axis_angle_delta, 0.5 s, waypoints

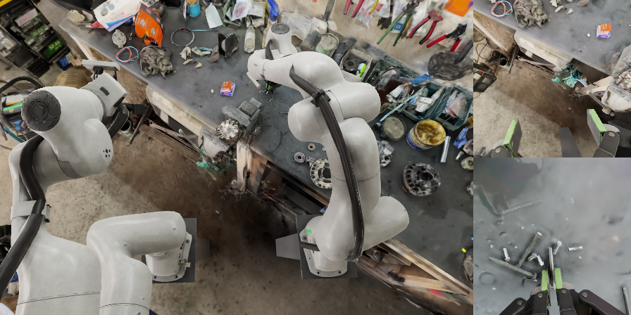R 678 -137 19, -1 0 -100, 78 63 -1, 10. L 354 354 401, 50 -1 -87, -2 -100 0, 87. Camera -45 32 1088, 33 0 -94, -3 -100 -1

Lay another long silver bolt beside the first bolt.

right position: 0.1 0.1 -0.6; rotation: -0.19 -0.60 -0.77 0.4; gripper: 0.0
